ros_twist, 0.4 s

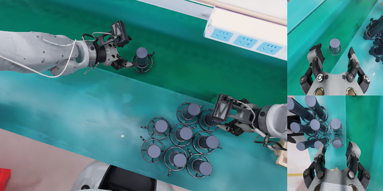R 393 -207 228, 4 50 -87, 100 -7 1, 69. L 519 132 185, 49 -69 -52, -82 -58 0, 79. Camera 231 -3 942, 20 6 -98, 30 -95 0

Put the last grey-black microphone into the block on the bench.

right_twist: {linear: {x: 0.000, y: 0.000, z: 0.000}, angular: {x: 0.00, y: 0.00, z: 0.00}}
right_gripper: {position: 0.069}
left_twist: {linear: {x: 0.008, y: 0.004, z: 0.000}, angular: {x: 0.01, y: 0.00, z: 0.01}}
left_gripper: {position: 0.080}
